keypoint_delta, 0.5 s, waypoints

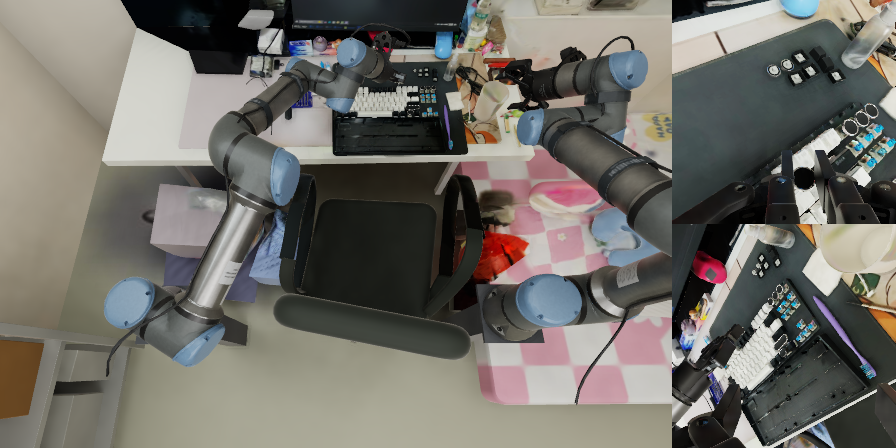R 453 809 707, -45 75 48, 56 66 -51, 88. L 206 982 915, 57 73 37, 76 -30 -58, 16. Camera 1058, -1 93 37, 100 1 0

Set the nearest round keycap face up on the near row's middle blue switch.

R500500500 L603532433502472542514450546
